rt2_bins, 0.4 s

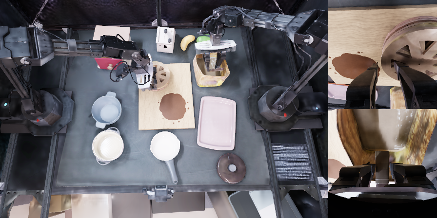R 148 -214 93, -43 -3 -90, 8 -100 -1, 24. L 94 21 62, -12 -24 -96, 99 0 -12, 25. Camera -282 -15 874, 32 0 -95, -2 -100 -1

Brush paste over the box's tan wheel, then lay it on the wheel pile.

0 128 128 103 128 128 128 255 127 133 154 126 126 127 148
